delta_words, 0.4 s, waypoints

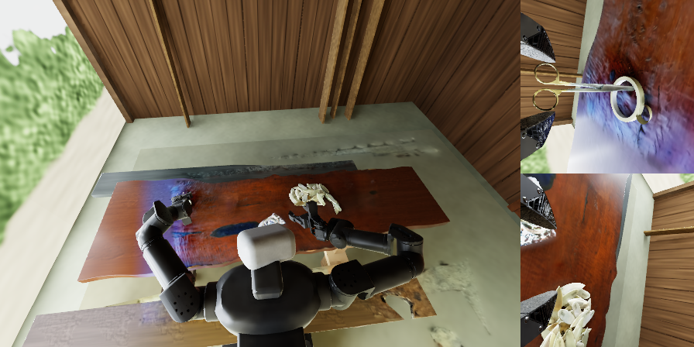R 190 1088 621, -31 55 78, 93 0 37, 79. L -518 1145 762, -30 64 71, -92 1 -39, 63. Camera 1306, -1 78 63, 100 2 0

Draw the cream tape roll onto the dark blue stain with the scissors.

R right 0 tipaway 0 open 1 L right 21 near 12 cw 2 close 41
